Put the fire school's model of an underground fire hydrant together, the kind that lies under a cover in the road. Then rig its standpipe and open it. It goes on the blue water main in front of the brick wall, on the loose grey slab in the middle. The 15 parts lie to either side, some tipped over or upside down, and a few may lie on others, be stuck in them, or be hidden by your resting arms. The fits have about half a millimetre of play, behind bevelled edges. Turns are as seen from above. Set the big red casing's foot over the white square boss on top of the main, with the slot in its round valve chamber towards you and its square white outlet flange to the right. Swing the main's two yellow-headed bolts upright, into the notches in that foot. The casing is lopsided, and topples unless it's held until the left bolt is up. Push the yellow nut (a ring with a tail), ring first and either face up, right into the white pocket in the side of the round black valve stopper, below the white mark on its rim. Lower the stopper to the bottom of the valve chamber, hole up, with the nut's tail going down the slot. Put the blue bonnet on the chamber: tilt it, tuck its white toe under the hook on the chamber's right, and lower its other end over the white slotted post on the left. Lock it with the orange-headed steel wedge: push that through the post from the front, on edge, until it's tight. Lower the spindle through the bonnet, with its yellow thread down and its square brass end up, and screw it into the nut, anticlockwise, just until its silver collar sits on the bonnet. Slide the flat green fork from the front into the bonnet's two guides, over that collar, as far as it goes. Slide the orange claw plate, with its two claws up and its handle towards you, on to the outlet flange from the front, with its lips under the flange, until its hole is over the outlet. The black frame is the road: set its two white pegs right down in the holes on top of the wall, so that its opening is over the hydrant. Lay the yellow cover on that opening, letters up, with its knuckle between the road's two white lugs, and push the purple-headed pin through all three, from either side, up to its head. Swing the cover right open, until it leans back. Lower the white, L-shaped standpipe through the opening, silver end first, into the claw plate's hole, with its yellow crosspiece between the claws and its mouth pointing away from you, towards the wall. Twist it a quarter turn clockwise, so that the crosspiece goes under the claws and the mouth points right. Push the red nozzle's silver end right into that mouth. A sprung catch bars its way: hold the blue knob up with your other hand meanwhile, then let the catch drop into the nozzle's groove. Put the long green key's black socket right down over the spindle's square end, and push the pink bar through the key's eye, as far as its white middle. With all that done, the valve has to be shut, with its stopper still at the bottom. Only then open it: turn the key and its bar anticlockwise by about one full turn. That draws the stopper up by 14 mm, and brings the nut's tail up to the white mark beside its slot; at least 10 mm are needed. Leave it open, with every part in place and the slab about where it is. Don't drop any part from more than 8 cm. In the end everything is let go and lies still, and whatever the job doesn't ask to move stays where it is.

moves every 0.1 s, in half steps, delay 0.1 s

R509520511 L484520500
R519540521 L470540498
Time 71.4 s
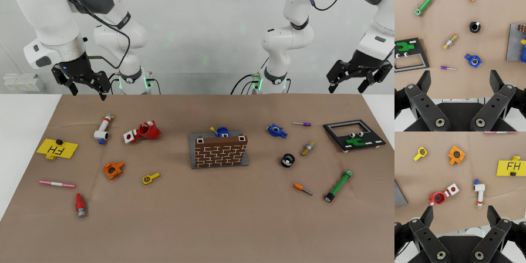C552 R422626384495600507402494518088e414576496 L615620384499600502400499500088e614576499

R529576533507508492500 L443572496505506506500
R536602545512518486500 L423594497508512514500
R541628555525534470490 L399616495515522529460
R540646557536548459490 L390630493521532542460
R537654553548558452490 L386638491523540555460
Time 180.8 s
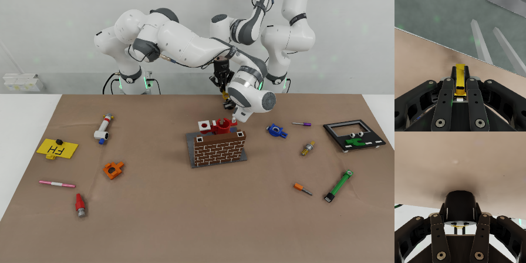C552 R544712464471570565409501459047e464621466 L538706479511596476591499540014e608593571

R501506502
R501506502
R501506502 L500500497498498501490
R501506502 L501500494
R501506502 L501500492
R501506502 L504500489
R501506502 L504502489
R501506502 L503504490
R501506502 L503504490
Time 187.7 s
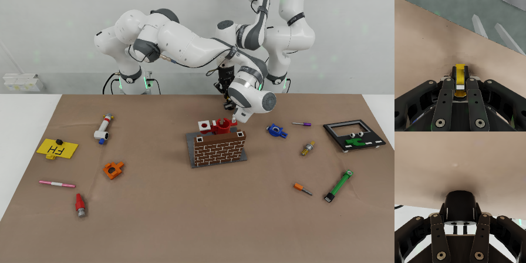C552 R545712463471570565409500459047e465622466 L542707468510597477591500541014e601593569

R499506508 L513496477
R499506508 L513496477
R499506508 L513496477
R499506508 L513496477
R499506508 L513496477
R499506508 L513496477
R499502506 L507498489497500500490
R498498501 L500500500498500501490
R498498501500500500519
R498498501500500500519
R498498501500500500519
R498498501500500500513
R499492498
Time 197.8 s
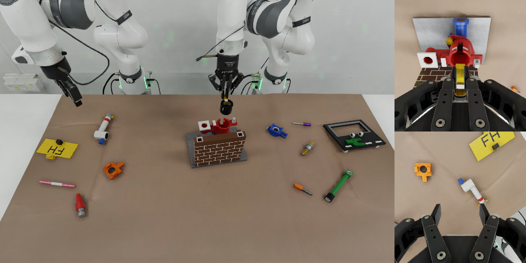C552 R397644399499600501429499570066e411572518 L530657416501597476599503514014e612573518

L494522492
L495510497
hold
L504494502
L504494502
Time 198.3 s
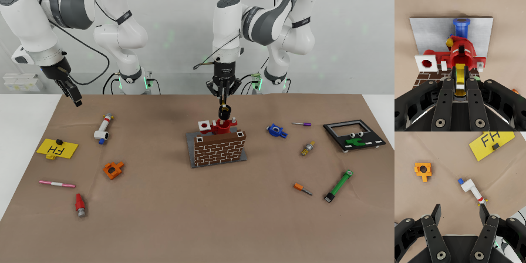C552 R397644399499600501429499570066e411572518 L529661414502597477599501515014e610574514

L505494503
L507496505
L507496505
L507496505
L507496505
L507498505
L507500505
L507504505
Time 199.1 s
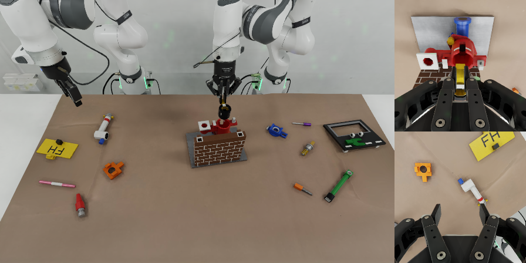C552 R397644399499600501429499570066e411572518 L529660414502597476599502515014e610574515

L507504505
L505504503
hold
hold
hold
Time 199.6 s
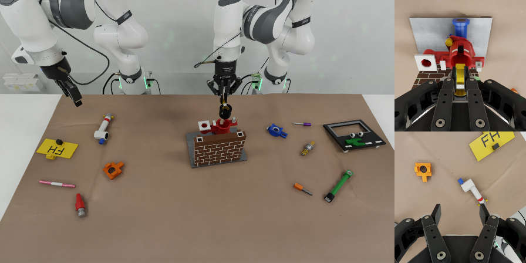C552 R397644399499600501429499570066e411572518 L529661415502597476599501515014e610574515

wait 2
L498512497
L498522497
L498538497
L498550494
L497554492
L495556491
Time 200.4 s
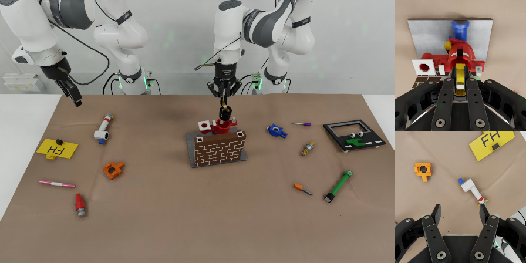C552 R397644399499600501429499570066e411572518 L530665416502597476599502515014e610574515

L493542488
L490530487
L489518486
L489512486
L489512486
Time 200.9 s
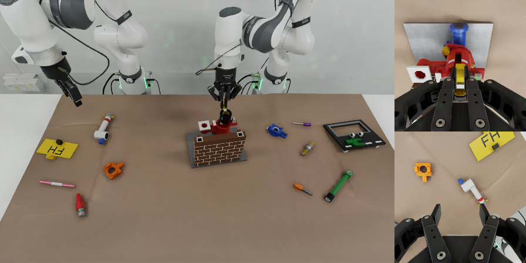C552 R397644399499600501429499570066e411572518 L530669416502597476599502515014e610574515

L489512486
L489510486
L490508487
L493502491
L494496492
L496494498
